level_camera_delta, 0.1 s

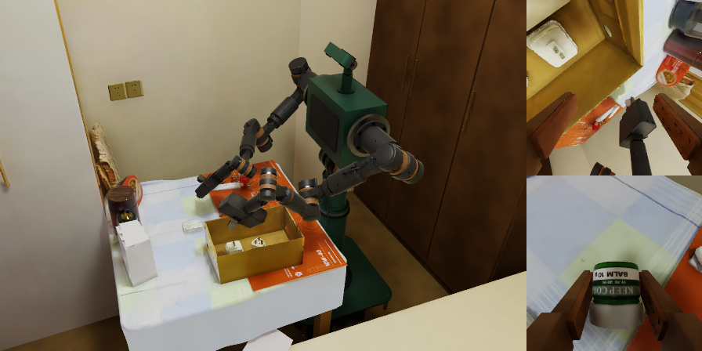R -259 1189 1612, -55 77 34, 52 0 86, 29. L -121 1085 1314, -48 73 49, -82 -57 5, 54. Camera 1270, 0 56 83, 100 0 0

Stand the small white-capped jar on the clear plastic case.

R499482499487517508483 L500499503501500500499
